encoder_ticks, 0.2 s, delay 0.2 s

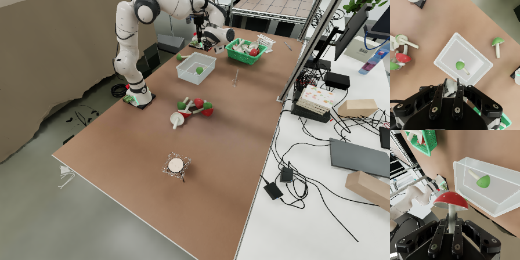R joints 27 21 13 -104 55 96 4, 292 -3 298, -72 50 -48, -7 -74 -67, 19. L joints -52 10 -15 -100 2 108 77, 251 -25 324, 1 1 -100, -58 81 0, 29. Camera 851 -1144 874, -31 51 -80, 87 48 -2
2355,2290,2193,862,2669,3141,2096,19,1460,2165,1872,916,2075,3273,2922,29

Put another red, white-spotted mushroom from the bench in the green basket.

2355,2293,2195,865,2669,3142,2096,50,1461,2162,1874,904,2075,3296,2924,0
